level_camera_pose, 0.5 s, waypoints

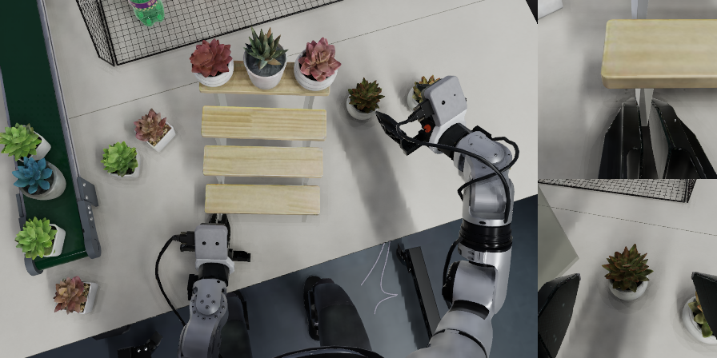R 213 699 292, -51 47 72, 83 3 56, 80. L -86 815 125, 3 43 90, 100 1 -3, 8. Camera 825, 0 97 23, 100 0 0
R553675323449547572583503556080 L479704281503543590600501497008

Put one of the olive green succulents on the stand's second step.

R571689326508543590600501490081 L479704281503543590600501497000
